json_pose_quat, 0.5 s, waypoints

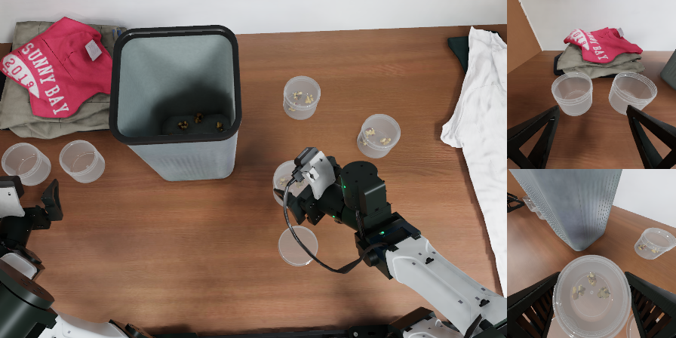R 308 -53 131, 60 62 -50, 70 -71 -2, 84. L 335 489 75, 94 0 -33, 1 -100 2, 95. Camera 26 37 922, 36 -1 -93, -4 -100 0
{"right": {"position": [0.308, -0.053, 0.131], "rotation": [0.198, -0.804, -0.326, -0.456], "gripper": 0.084}, "left": {"position": [0.335, 0.489, 0.075], "rotation": [0.006, 0.817, 0.010, 0.577], "gripper": 0.095}}

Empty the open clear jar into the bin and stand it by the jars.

{"right": {"position": [0.233, -0.038, 0.212], "rotation": [0.241, -0.781, -0.309, -0.486], "gripper": 0.043}, "left": {"position": [0.276, 0.350, 0.150], "rotation": [0.070, 0.802, -0.169, 0.569]}}
